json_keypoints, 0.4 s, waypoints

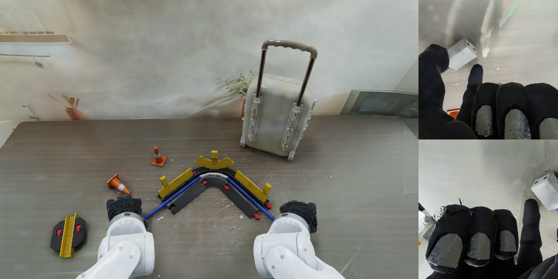R 351 -218 20, 4 16 -99, -76 65 7, 35, tips 2 -138 201, 4 -178 193, 3 -134 103, 12 -132 88, 23 -131 82. L 377 214 22, 4 -14 -99, 73 68 -7, 35, tips -38 139 188, -32 177 183, -32 128 99, -19 132 92, -5 139 85. Camera 79 -11 700, 67 2 -74, 0 -100 -2
{"right": {"points": [346.0, -236.2, 138.7, 372.0, -235.5, 18.3, 329.9, -199.7, 22.2], "thumb": [1.9, -137.9, 200.9], "index": [4.2, -178.3, 193.2], "middle": [2.6, -133.7, 102.7], "ring": [11.6, -132.5, 88.3], "little": [22.6, -130.6, 82.3]}, "left": {"points": [372.0, 231.6, 140.7, 396.8, 233.3, 20.1, 356.5, 195.4, 24.1], "thumb": [-37.8, 138.8, 188.1], "index": [-32.2, 176.8, 182.6], "middle": [-32.0, 128.3, 98.9], "ring": [-19.4, 132.3, 91.8], "little": [-4.9, 138.7, 85.3]}}

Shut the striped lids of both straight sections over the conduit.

{"right": {"points": [347.6, -235.9, 171.6, 375.4, -236.0, 51.3, 331.1, -198.4, 55.1], "thumb": [2.4, -138.3, 200.7], "index": [4.5, -177.9, 192.9]}, "left": {"points": [373.4, 231.5, 174.1, 400.1, 233.7, 53.5, 357.7, 194.0, 57.5], "thumb": [-37.5, 139.1, 188.0], "index": [-32.0, 176.5, 182.5]}}
